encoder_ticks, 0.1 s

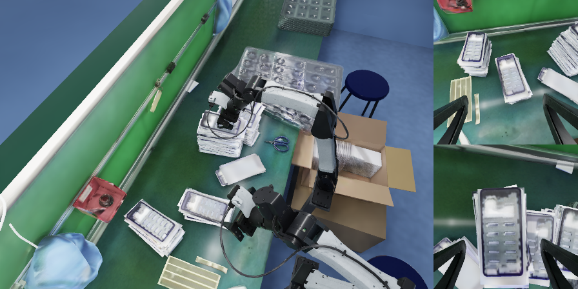R joints -3 111 108 -59 3 -10, 477 -245 207, 47 -8 -88, 8 -99 14, 98. L joints -17 56 59 -42 -6 -6, 295 137 268, 77 -13 -62, -15 -99 2, 98. Camera 221 440 1075, 22 -52 -83, -92 -39 0
2012,3313,3282,1376,2085,1929,98,1852,2689,2724,1572,1979,1976,98

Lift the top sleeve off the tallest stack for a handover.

2018,3332,3276,1413,2095,1922,98,1853,2688,2721,1573,1979,1975,98
